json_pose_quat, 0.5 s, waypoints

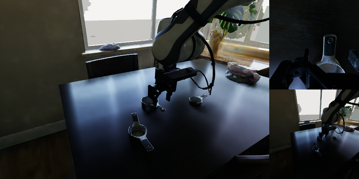R 654 116 75, 0 0 -100, -5 100 0, 74. Camera 207 502 439, 78 -43 -46, -48 -88 0
{"arm": {"position": [0.654, 0.116, 0.075], "rotation": [0.001, 0.025, -1.000, 0.001], "gripper": 0.074}}

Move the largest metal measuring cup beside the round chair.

{"arm": {"position": [0.657, 0.119, 0.042], "rotation": [0.004, 0.028, -1.000, -0.001]}}
